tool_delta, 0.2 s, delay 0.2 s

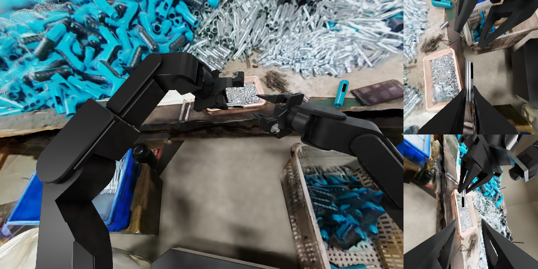R 119 408 316, -65 34 68, 15 -82 55, 46. L 29 431 341, 55 83 9, -13 19 -97, 13. Camera 1149, -7 86 50, 100 8 0

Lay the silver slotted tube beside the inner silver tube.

R456504486486486527501 L460494476511498478487
